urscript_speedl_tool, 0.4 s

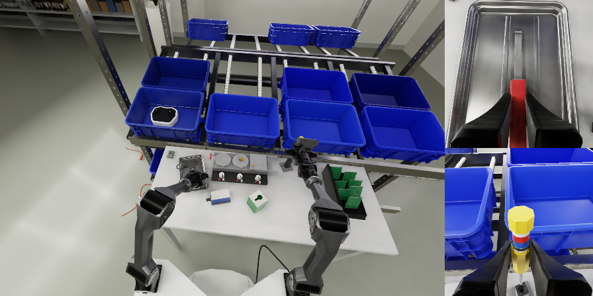R 404 740 607, 14 33 93, 99 0 -15, 20. L -131 932 522, -14 83 54, 97 2 22, 18. Camera 953, 2 79 62, 100 -3 0

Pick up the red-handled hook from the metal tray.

speedl(in_tool([-0.021, -0.001, 0.010, 0.00, -0.01, 0.00]), a=5) # right
rq_move(255) # right
speedl(in_tool([0.000, 0.001, 0.000, 0.00, 0.00, -0.01]), a=5) # left
rq_move(255) # left
